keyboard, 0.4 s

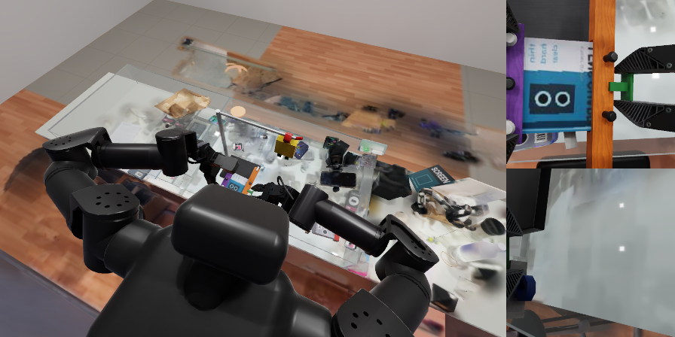R -6 838 370, -55 74 39, -43 15 -89, 30. L -116 796 417, 28 96 4, -42 16 -89, 85. Camera 894, 0 86 51, 100 0 0

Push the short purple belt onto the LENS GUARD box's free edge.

R> a9 r2 w5 x30 L> d9 f3 s4 k2 l4 x41
